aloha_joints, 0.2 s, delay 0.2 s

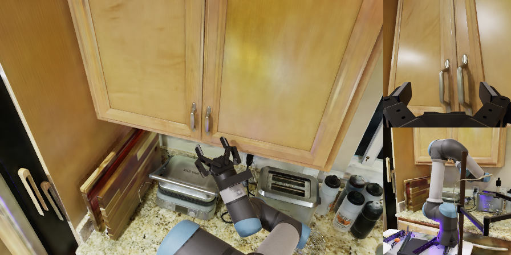R joints -198 -81 113 -266 -40 48, 492 184 582, 60 61 52, 73 -69 -3, 85. Camera -208 11 1226, 74 25 -63, 32 -95 0
[-3.449, -1.412, 1.976, -4.636, -0.701, 0.833, 1.00]

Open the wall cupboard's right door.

[-3.436, -1.379, 1.924, -4.686, -0.708, 0.864, 1.00]
